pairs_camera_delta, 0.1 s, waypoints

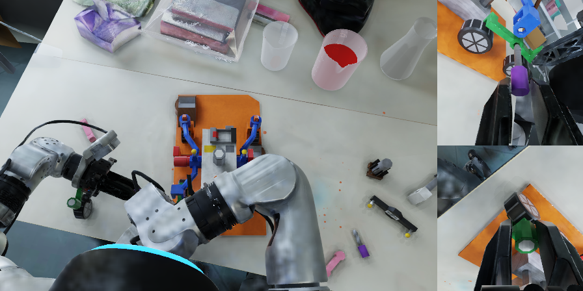R -81 151 590, 4 38 92, -67 -67 31, 18. L -155 90 611, 90 42 13, -2 35 -94, 13. Camera 682, 0 -37 -93

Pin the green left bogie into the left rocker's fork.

R: position x=-2 y=-17 z=+9 rotation rx=+0.6 ry=-0.4 rz=+0.0 grip=-14 | L: position x=+8 y=-7 z=-5 rotation rx=+1.7 ry=+1.3 rz=+0.1 grip=-13
